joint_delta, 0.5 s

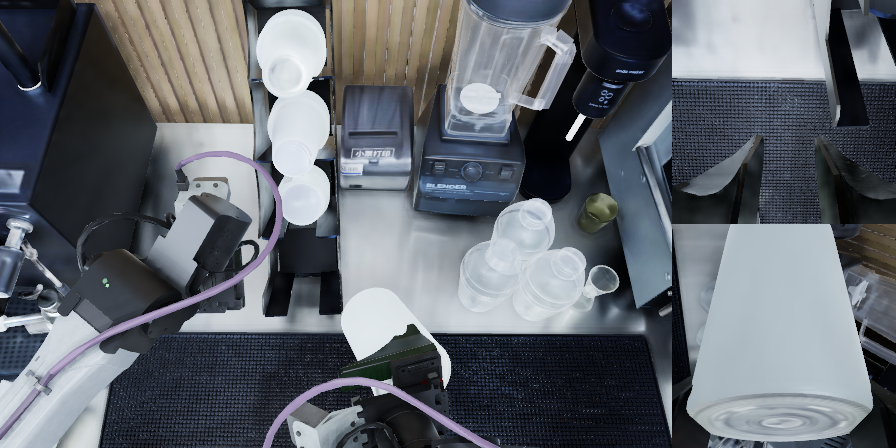R joints 89 82 92 -79 48 -26, 144 -64 309, 75 22 -63, 61 15 78, 75. L joints -35 77 86 -70 -19 -32, 254 174 254, 56 -1 -83, 3 -100 3, 32. Camera -3 4 948, 45 3 -89, 3 -100 -2

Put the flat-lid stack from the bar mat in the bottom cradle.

R473620629492478482460 L678532652411593641501
